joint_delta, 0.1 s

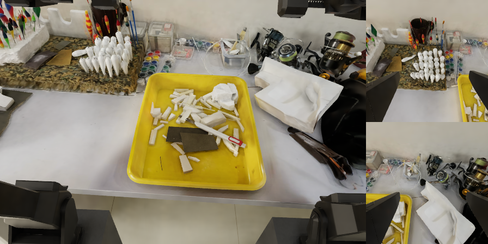R joints 1 69 75 -44 0 0, 352 -221 283, 78 2 -63, 2 -100 -1, 86. L joints 0 69 74 -43 -1 -1, 355 232 285, 79 1 -62, 1 -100 0, 86. Camera -157 21 498, 69 0 -73, 3 -100 2

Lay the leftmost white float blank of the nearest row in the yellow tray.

L500500500500500500461
